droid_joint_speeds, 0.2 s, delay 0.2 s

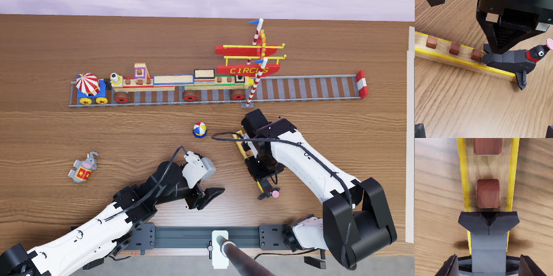R joints 25 90 51 -63 0 2, 179 -164 68, -18 -9 -98, 41 -91 0, 31. L joints -50 59 16 10 22 -11, 148 -17 131, 23 -84 -49, -83 -44 35, 69. Camera 40 21 912, 28 -2 -96, 0 -100 2

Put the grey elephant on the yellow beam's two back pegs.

[-0.17, -0.35, -0.03, 0.02, 0.07, 0.10, 0.69, 0.47, -0.40, 0.01, -0.64, 0.20, -0.02, 0.15]
